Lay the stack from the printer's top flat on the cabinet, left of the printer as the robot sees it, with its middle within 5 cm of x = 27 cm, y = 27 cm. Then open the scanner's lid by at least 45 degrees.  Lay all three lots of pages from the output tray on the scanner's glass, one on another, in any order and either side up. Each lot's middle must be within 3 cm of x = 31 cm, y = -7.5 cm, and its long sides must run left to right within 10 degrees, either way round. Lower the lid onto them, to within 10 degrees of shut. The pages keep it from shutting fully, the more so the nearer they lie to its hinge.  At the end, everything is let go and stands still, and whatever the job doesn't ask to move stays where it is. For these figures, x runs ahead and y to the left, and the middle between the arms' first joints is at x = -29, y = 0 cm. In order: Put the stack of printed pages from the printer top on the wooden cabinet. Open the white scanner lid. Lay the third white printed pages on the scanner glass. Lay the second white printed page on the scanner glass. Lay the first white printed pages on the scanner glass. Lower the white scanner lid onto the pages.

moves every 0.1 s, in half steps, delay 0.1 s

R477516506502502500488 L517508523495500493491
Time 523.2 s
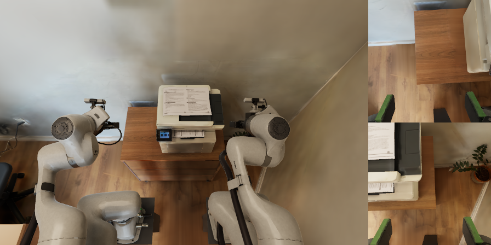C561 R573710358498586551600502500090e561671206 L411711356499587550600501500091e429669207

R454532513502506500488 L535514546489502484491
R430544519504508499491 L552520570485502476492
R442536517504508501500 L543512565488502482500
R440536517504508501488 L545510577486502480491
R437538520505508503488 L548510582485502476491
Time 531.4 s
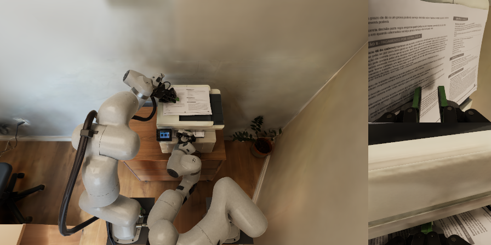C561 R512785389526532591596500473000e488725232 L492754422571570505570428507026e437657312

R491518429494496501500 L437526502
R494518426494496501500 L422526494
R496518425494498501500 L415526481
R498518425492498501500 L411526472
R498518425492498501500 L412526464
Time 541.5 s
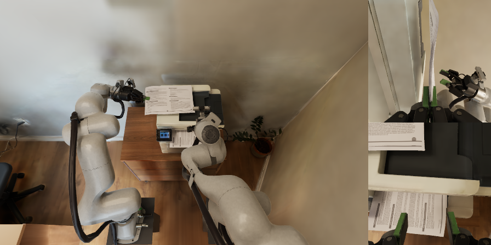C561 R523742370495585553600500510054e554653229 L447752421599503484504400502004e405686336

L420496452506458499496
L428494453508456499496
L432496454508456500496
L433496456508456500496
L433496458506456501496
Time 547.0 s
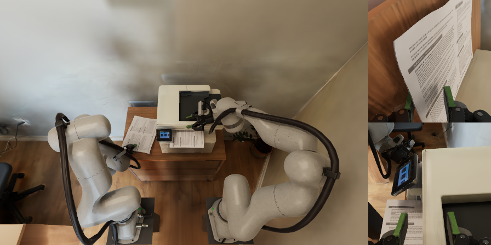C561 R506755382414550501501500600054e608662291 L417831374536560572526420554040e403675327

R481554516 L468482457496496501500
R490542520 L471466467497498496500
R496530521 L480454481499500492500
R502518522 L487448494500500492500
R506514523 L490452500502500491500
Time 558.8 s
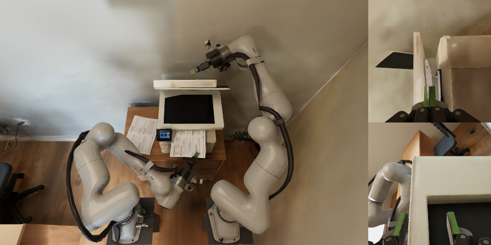C561 R513700431410535473506571570055e592684330 L525782344556499583500600501002e394725342

R504448422553516480500 L468490471502538500499
R499462419551518480500 L459490475502544500499e454344460
R495474421549518479500e494366328 L454490472500548498499e462332450
R496484425549520479500e478382329 L452492472500552500499
R495486430549520481500 L450492471498554500499
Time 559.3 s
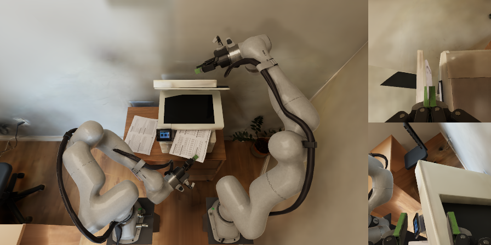C561 R518688422412547499522543587055e600664305 L522782341575498566501600503002e386710336

R494492434547520481500 L453490468498556500499
R494498438547520481500 L455490468496558503499
R491508443546518483500 L455490466496560503499
R489512443546518485500 L457492467495560505499
R484520438532522488495 L458494469493560505499
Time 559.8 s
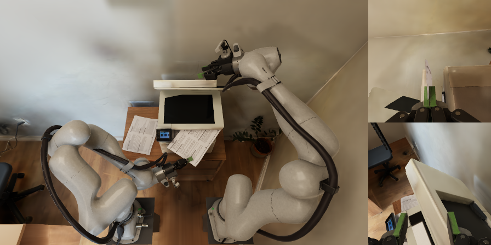C561 R523684413420552529540512591055e599653278 L514781336593495536503600505002e382690327

R483522430518524488495 L462494471493558505499e546396455
R482532424504530489489 L463494468491558506499
R482540424492536487493 L465494466491558508499
R481552422486542488487 L465492466491558508499
R479564423481544487493 L465492464491556508499
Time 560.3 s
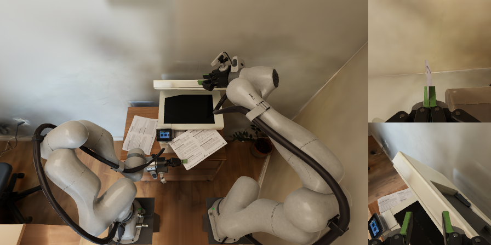C561 R523687403433557548560502580041e596652259 L507780332600497500503600505002e386678321

R482572424479546488487 L463490464489556506499
R484578426477546488493 L464488462489556506499
R486578427477548488487 L466484462489558506499
R488578427477548488493 L468480461489558506499
R491574430480546490488 L474452468489546506499
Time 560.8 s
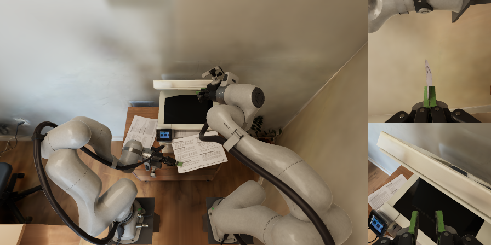C561 R521698391457569559583504556020e583651242 L499780327594500465502600505002e391672319

R494572436482544489493 L477424478489534508499
R498562445484536493495 L480416479490524510499e584402439
R499556451484534493493 L480404479490518514499e598386416
R499554451484532493493 L478398480493514516499
R499554451484532493493 L482394479493510516499
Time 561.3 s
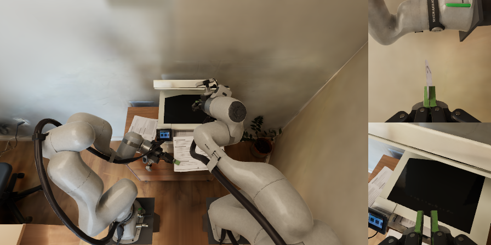C561 R520705384473574561593503537007e573652233 L496769327589499454503600503002e398664314

R500548457485526495500 L486414478491506516499
R500544459485522495493 L489426476491504516499
R503540463487520494493 L492434477490502514499
R502538465487518494493 L496438478490500512499
R500536467489516496500 L497444482492500512499
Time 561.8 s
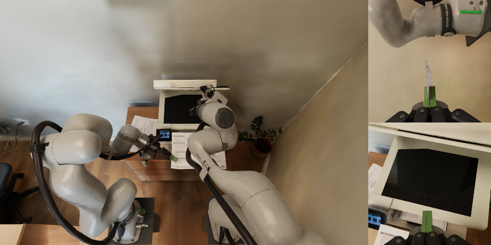C561 R520710379484578561597501525000e567653228 L494756327587503451498600504002e409653302

R501534471489514496500 L499452482492500510499
R501532473489512496500 L501460484492500510499
R501530475489512496500 L503464483491498508499
R500528478489510498500 L503464485489498506499
R500526478489510498500 L505464485489498506499
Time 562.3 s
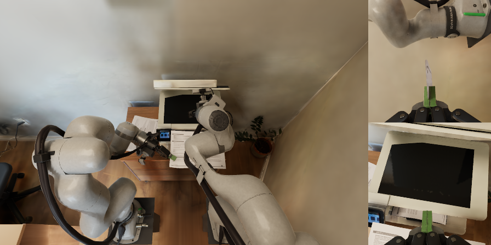C561 R520712377488579560598500519000e564654226 L492751326587506450496600504002e417648295

R500526478491510498500 L506464487489498506499
R500524480491508498500 L506470487491498506499
R501524482491506498500 L508476486491498506499
R501522482491506498500 L508480486491498504499
R499520484493504497500 L510482486491498504499
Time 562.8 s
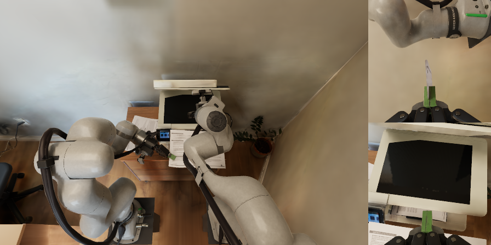C561 R521713376490580559599500516000e563655225 L492749326586507450494600505002e421647292

R499520484493504497500 L510482486490498502499
R499520484493504497500 L510482488490498502499
R500516488494504499500 L508486488493498503499
R500510492 L505492493495500505499
R499504496 L501496496
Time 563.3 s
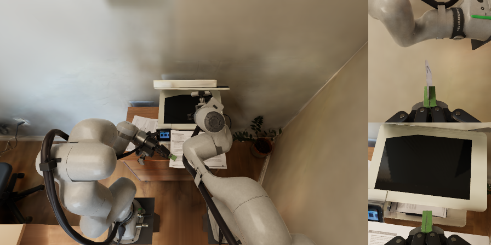C561 R521716374492582557599500514000e562655225 L493746325587505451494600500002e424646290

hold
hold
hold
hold
hold
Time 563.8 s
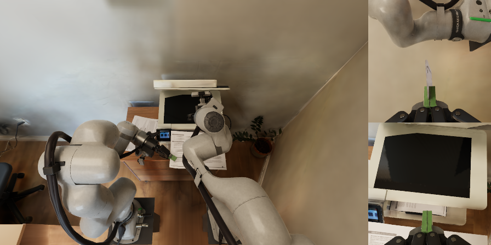C561 R521716374492582557599500514000e562655225 L493746324586507450492600500002e426645288

L489492529500500500499
L480484557500500502499
L471476581501500506499
L474480568
L471486573
L470492577498506502499
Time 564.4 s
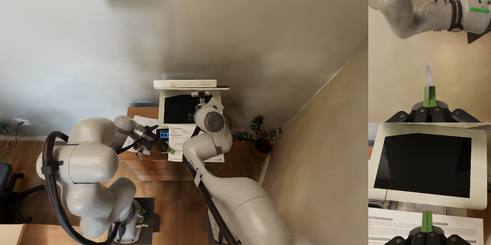C561 R521716374492582557599500514000e562655225 L490743334587510453489599500002e423646290

L466496590498504502499
L473500572
L474506578498504500499
L473512584
L472514597500504502499
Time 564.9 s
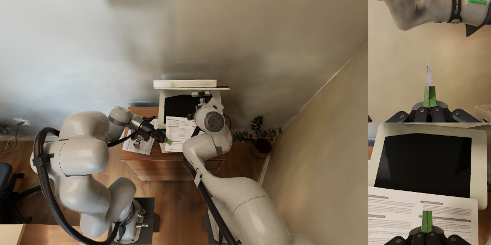C561 R521716374492582557599500514000e562655225 L486741347587512452487599500002e415649296

L478516579e437542565
L481520583500504502499
L482526587499506504499
L480528597499506504499
L482536607
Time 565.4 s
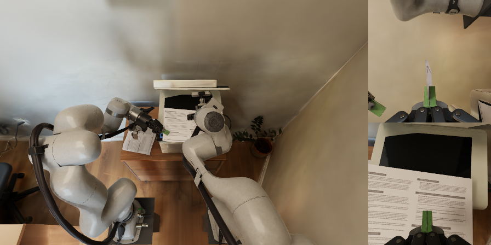C561 R520716374492582557599500514000e562655225 L482740361587513452485599500002e406655304

L484544611
L489552612
L493560613
L497566613
L497570613e480604599
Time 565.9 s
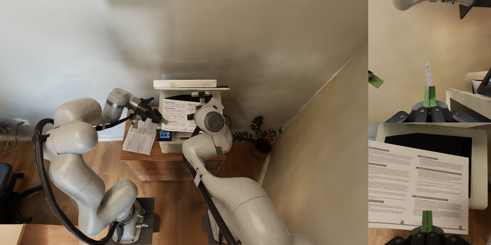C561 R520716374492582557599500514000e562655225 L480743378587513452485599500002e399665316

L498562586e490582577
L500566584
L497570582499504504499
L496562566499504506499
R502528491506508499500 L495566560499504506499
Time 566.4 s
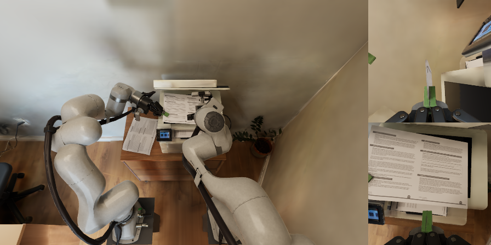C561 R520716374492582557599500514000e561655224 L480748393587513453486599500002e397676326

R503556483512518500500 L496568554499504506499
R508572480516524499500 L495568548497504507499
R516586475520530498500 L496562535498504509517
R521590474522534500500 L496556521498506511517
R522578476522532500500 L496550513498506513515
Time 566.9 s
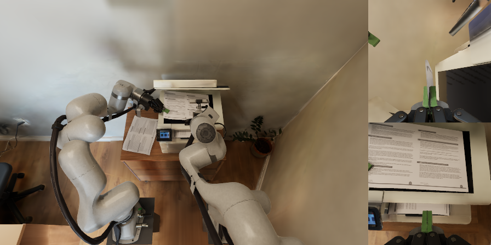C561 R519727370499578562600499502000e555658222 L480752400587514453484599500014e398682331

R520580478524530499500 L497550507505506517508
R515580483528528499500 L499552504511506524500
R512566488524522499500 L498552502513504524500
R506570491528518497500 L498552502518504529505
R499570496530514498500 L498552500520504533505
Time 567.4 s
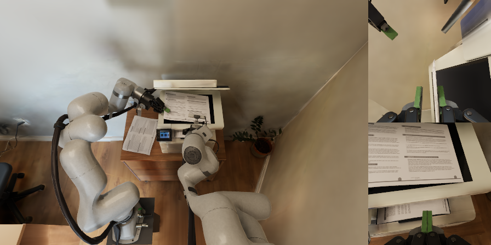C561 R519743367510570571599498487000e541664218 L481754401585522452478597505023e400681331

R498558498526510499500 L495552497518502529500
R494562501530510496500 L495552493520502531500
R489562506533508494500 L492556491522502532500
R491546508529506492500 L490554492520504529500
R491550508529508494500 L490554490522504530508
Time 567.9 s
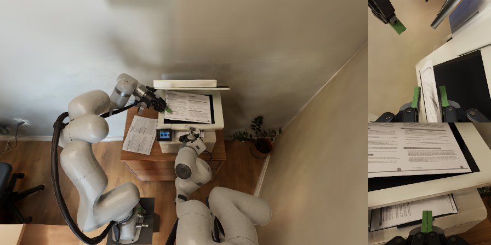C561 R516758366517559579598498481000e523674216 L482756401581537454465593514028e403676328

R481554510532508496500 L490554492524504532508
R478542510530506498500 L488554492521504527507
R472546513534506496500 L488552490524506528500
R466550517536506495500 L486554492526506530505e544458473
R468538516532504496500 L484552493523506526505e540464476
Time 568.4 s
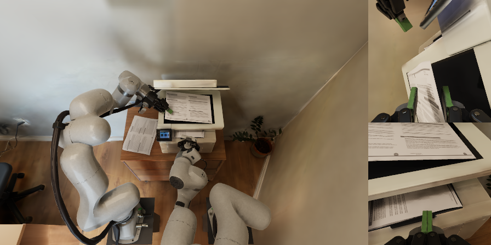C561 R513771365522547585597498476000e510692213 L483759401575552458454586523036e407670325

R477518519526502497500 L468542502518506521500
R485496519518502499500e490586479 L448536514513504516500
R487488517513500502500 L421526521510498508500
R484490511507500503500 L403518524507494503500
R483494509 L418516518504494501500
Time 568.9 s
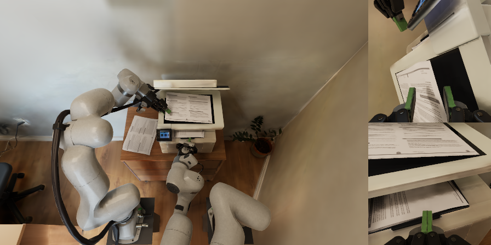C561 R512774366525538589596500473000e507708209 L476759403572559463447581526041e409666322

R485494507 L417506514504492497500
R487494507 L418496509501488496500
R493494505 L416490508501484494500
R494496503 L427494504501486494500
R498496502 L435498500501488496500
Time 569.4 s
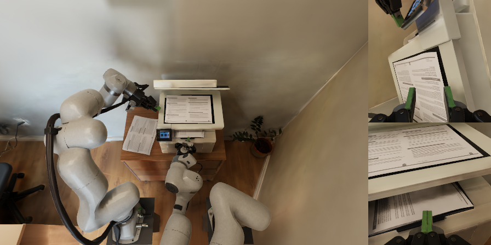C561 R510773367524538590597500474000e506709209 L460755406577556470447583519041e405665318

L446502496501490496500
L454504494501490496500
L458508494502492498500
L462510493502494498500
L468514492
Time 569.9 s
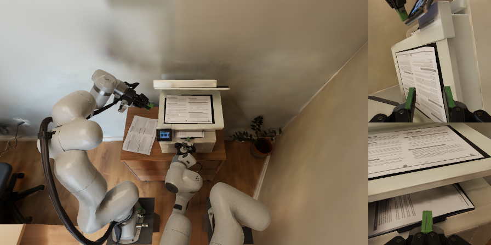C561 R510773367524537590597500474000e506710209 L453752407581554475448584514041e402663316

Re502508498 L472514493504496497500
Re501510496 L474516493
R500504498 L474516493502496498500
R497508496 L474516493
R500506498 L478518492
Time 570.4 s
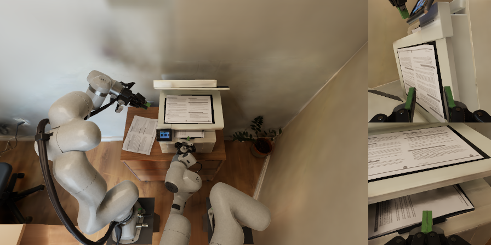C561 R510773367524538589597500474000e506710209 L449750407582552478449585512041e401663314

L484520493
L491520494
L493520493
L493520493
L493522493
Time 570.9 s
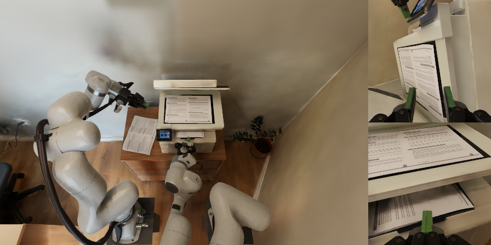C561 R510773367524537590597500474000e506711209 L448750407582552478449585512041e401662314

L493520493
L495516497
L500510500
L503504504
L503502506
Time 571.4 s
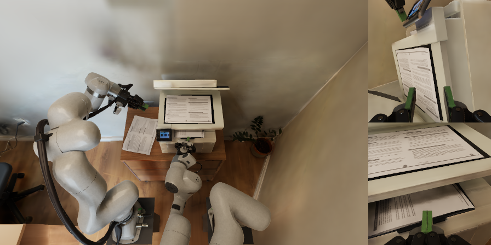C561 R510773367524537590597500474000e506711209 L447752406582552478449585513041e401663314

L501502506
L499502506
L499500504
hold
hold
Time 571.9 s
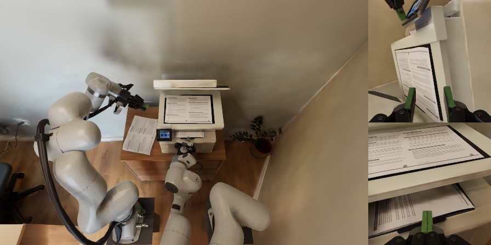C561 R510773367524537590597500474000e506712209 L447753406582553478449585513041e401663314

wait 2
R500520520504498497500
R500542541506500497500
R499548551508500499500
R499540571510500500500
R497530582509500502500
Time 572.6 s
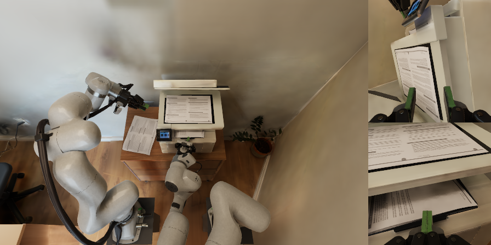C561 R511779371525537590596497474000e500715215 L447753406582553478449585513041e401662314

R496524584507498505500
R493522583505498505500
R491518569
R488514557
R486510545
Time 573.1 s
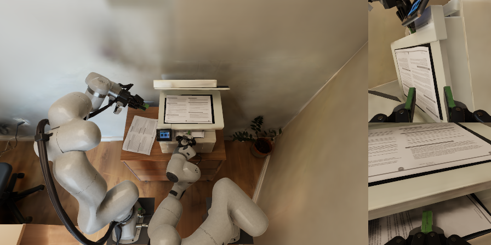C561 R512783384526535590596500472000e489719229 L447753406582553478449585513041e401662314

R485508541502494500500
R487516529502494500500
R487524519502494498500
R488530510502494498500
R489532506504494499500
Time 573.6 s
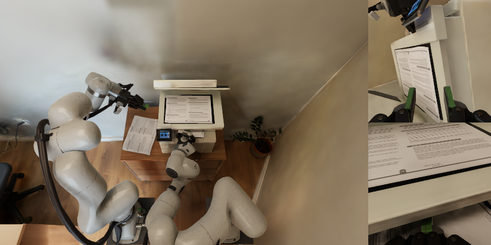C561 R511786388526535590596499472000e486720235 L447753406582553478449585513041e401662314

R490528502502494502500
R489528498
R491526483
R492524469499498506500
R494522456499498506500
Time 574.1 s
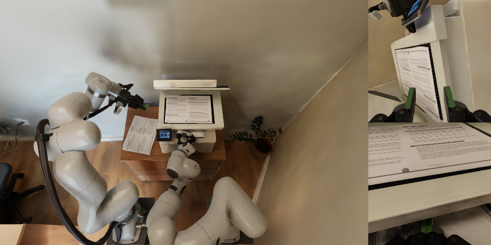C561 R511786388525533591597498474000e487723233 L447753406582553478449585513041e401662314

R494520444499498506500
R496520438
R500520433
R502520435497502505500
R504520434497502505500
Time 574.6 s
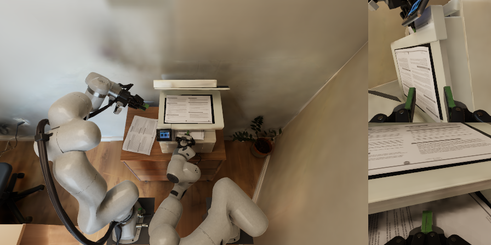C561 R510785382524532592597498475000e491724226 L447753406582553478449585513041e401662314

R504520436497502505500
R504520436497502505500
R503522440497502505500 L493510473499496494500
R504524444497502505500 L488520445498492490500
R503524451497502505500 L481528420499490486500
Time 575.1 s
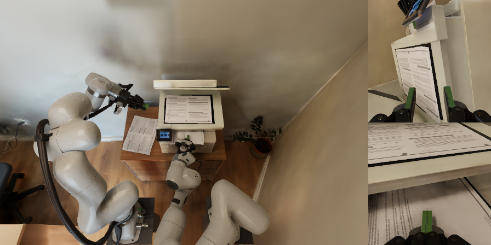C561 R510785372524533591597498475000e499724215 L447754404584550479452587511041e401661312

R504518455497502505500 L478534404499488484500
R502516459 L477534399501488484500
R502512459e543506457 L481534398501488484500
R504510467499502506500e536508465 L483534397501488486500
R503508475 L485532397501488486500
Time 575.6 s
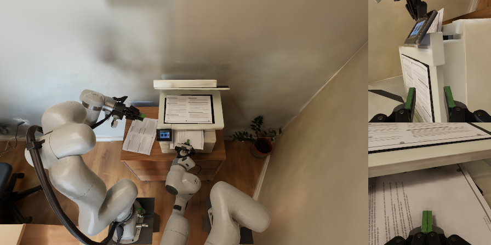C561 R510786367525534591597499474000e504724209 L443760389591540484461592505041e399658307

R503506483 L485530399501488486500
R502482491492498501500 L489530400501488484500
R503462495484498503500 L495532399503486483500
R501444496479500506500 L500530404503488481500
R504440487473502509500 L509532407503486481495
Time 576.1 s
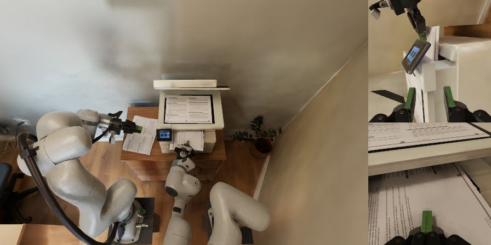C561 R509782366524536590597499475000e507720208 L440767372595530492470595501041e397656302

R508446478471504510500 L515534410504484479495
R513458471471504510500 L519534417504482479500
R512476469477502506500 L515526438505486485500
R512484467480502504500 L515524450504488487500e492504501
R512486469484500501500e542450484 L515524463504490489500e491508508
